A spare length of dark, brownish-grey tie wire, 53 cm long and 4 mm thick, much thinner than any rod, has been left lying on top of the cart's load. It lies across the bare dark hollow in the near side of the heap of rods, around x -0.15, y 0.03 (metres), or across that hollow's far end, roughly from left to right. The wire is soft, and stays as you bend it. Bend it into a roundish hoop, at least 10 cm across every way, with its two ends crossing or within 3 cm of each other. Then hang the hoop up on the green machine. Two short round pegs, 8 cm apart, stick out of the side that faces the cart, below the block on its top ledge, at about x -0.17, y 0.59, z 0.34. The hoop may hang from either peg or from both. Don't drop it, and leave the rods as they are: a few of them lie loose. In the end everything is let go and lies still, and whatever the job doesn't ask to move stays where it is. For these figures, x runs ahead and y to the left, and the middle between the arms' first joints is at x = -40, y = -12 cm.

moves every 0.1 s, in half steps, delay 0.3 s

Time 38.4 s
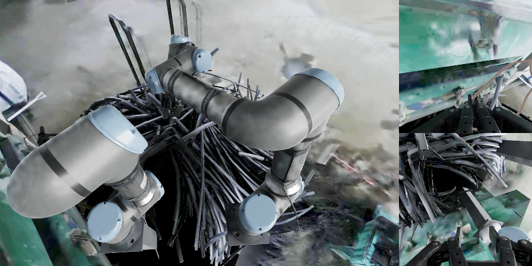C558 R474683381481582446557464426050 L353697342423562487467478592005

L470496472509492520496
L472496473507492519496
L473498474508492517496
L475498475507492516496
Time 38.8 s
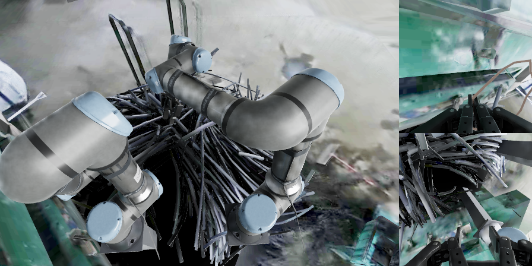C558 R474683381481582446557464426050 L350697339419556486466473590004

L480498479506494513496
L481498481504494512496
L484498483504496512496
L484498483504496509496
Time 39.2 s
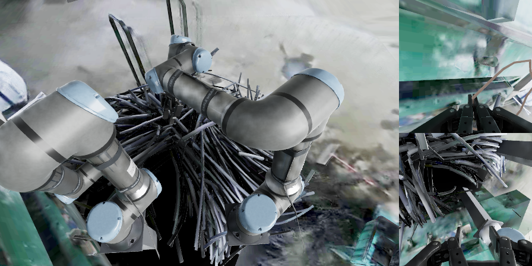C558 R474683381481582446557464426050 L346696336415550485465466587004

L486498484504496509496
L488498485504496509496
L488498488502496508496
L488500488503496507496
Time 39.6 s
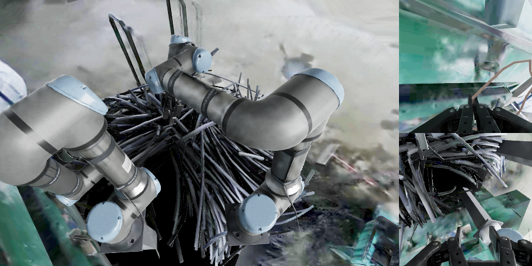C558 R474683381481582446557464426050 L344696334413546484465463586004

L490500489503496507496
L490500489503496507496
L492498490501498506496
L491498492
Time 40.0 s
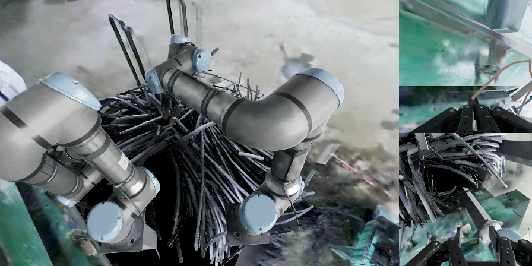C558 R474683381481582446557464426050 L342696333411543484465460585004

L493498493501498506496
L493498493
L493498493
L493498493502498504496
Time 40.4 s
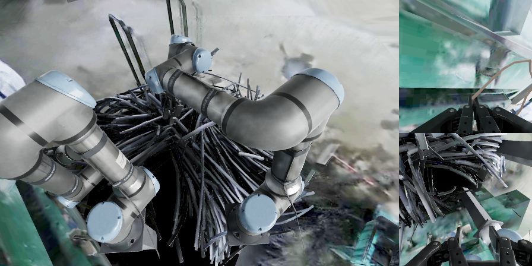C558 R474683381481582446557464426050 L341696332411541483465459584004

L493498493
L493500493502498504496
L493500493501498506496
L493500493501498506496
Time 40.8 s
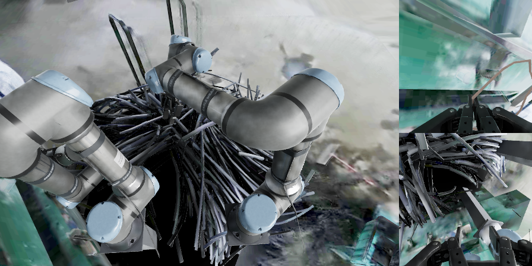C558 R474683381481582446557464426050 L340696331410540483465458584004

L494498494
L496498495
L498498496
hold
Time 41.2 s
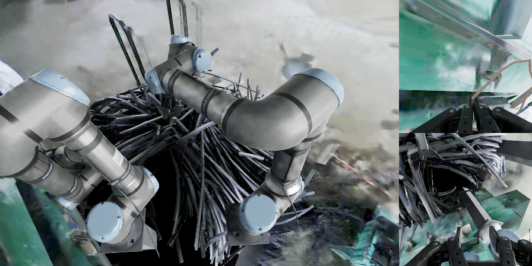C558 R474683381481582446557464426050 L339696331409539483466457583004

hold
hold
hold
hold
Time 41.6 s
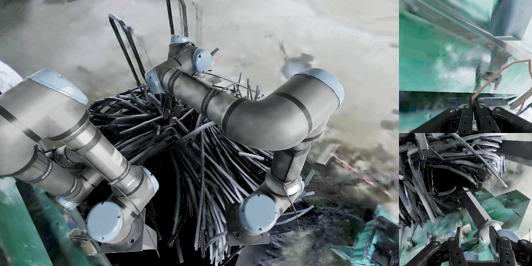C558 R474683381481582446557464426050 L339696330409538483466456583004

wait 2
L493508493
L485514486
L479520480
L474522477498502499496
L473524474
L472526473
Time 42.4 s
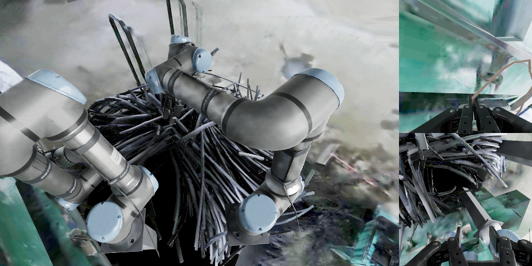C558 R474683381481582446557464426050 L339696330409538482466456583004

L470526472498504499496
L470526472
L470526472
L470526472499504497496
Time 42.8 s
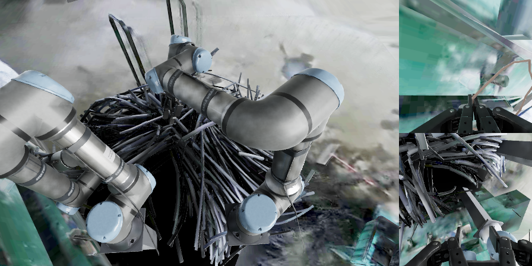C558 R474683381481582446557464426050 L335699326409538482466457583004

L470526472
L470526472
L478520479
L479520480498502499496
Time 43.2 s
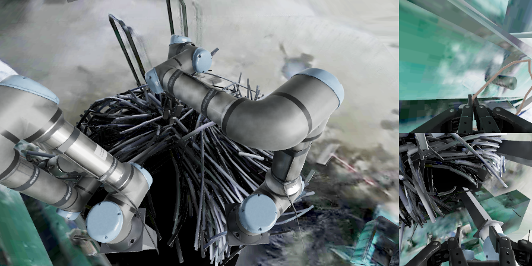C558 R474683381481582446557464426050 L331702323409538484467457584004

L483520482
L482522484
L482522484498502499496
L481520486
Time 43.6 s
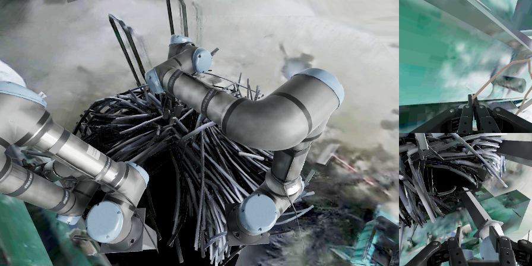C558 R474683381481582446557464426050 L328704320409539484467457584004

L482518487
L486518489497502501496
L488518493
L490518494498502503496
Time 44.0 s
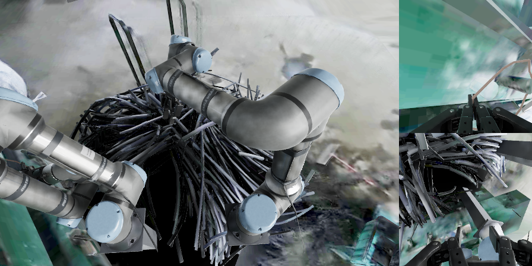C558 R474683381481582446557464426050 L326707318409539484468458585004

L490516496497502505496
L492516498
L492514498
L494512499
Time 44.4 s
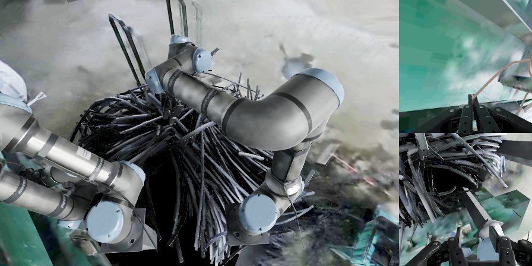C558 R474683381481582446557464426050 L324709317409538485468459585004

L496510500498500503496
L496510500
L496510500
L497510501
